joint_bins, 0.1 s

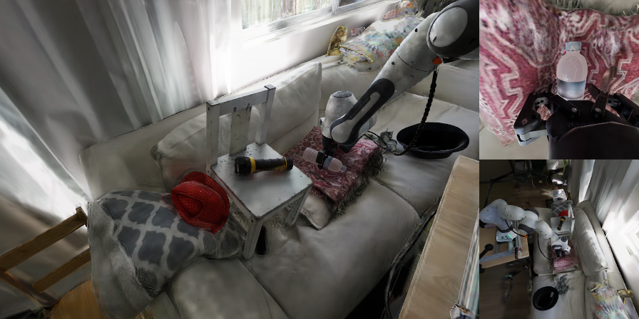R joints -38 78 10 -84 -30 159 -7, 542 -263 63, -1 1 -100, 2 100 1, 84. Camera 273 534 843, 53 -50 -69, -73 -68 -7

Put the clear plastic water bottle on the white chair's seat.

128 128 128 128 128 128 128 255
